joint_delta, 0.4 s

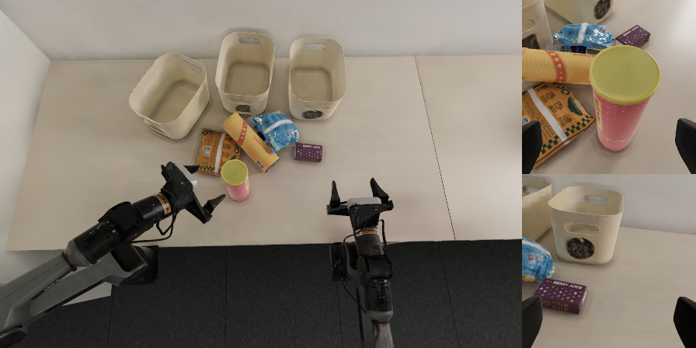R joints 0 1 1 2 19 -6, 181 -292 177, 96 1 -29, 3 -100 7, 95. L joints -52 51 -32 0 25 0, 176 89 225, 52 -58 -63, -75 -66 -1, 95. Camera -20 -35 919, 30 -1 -95, -2 -100 1

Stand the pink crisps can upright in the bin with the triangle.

L473523472499519502500
